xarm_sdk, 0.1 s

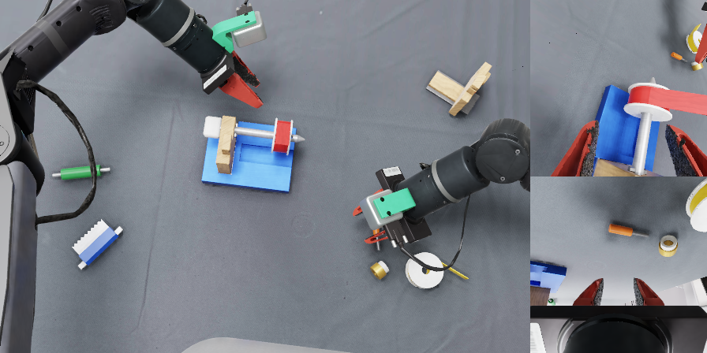R 343 -99 64, -34 61 -72, -88 -47 2, 38. L 515 90 115, -29 -69 -66, -81 -19 55, 46. Camera 206 41 921, 22 2 -97, 9 -100 0
right.set_servo_cartesian([342.9, -98.6, 64.3, 178.3, 44.2, -63.1])
right.set_gripper_position(334)
left.set_servo_cartesian([515.0, 89.6, 114.9, 140.1, -30.6, -53.8])
left.set_gripper_position(400)

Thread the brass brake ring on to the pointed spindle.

right.set_servo_cartesian([334.0, -110.0, 63.5, 179.1, 42.2, -59.5])
right.set_gripper_position(328)
left.set_servo_cartesian([514.9, 89.5, 114.9, 140.0, -30.6, -53.8])
left.set_gripper_position(401)
